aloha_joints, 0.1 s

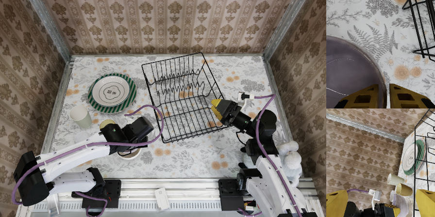R joints 2 40 22 18 -50 71, 249 -164 281, 61 79 -2, 24 -20 -95, 72. L joints -56 65 48 -50 -15 -55, 176 121 137, 42 -17 -89, 0 -98 18, 6. Camera -164 24 992, 49 0 -87, 0 -100 0
[-0.981, 1.129, 0.830, -0.871, -0.268, -0.959, 0.07, 0.043, 0.703, 0.384, 0.316, -0.869, 1.240, 0.78]

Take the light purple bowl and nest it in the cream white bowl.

[-0.981, 1.129, 0.832, -0.884, -0.270, -0.968, 0.00, 0.043, 0.703, 0.384, 0.316, -0.869, 1.240, 0.78]
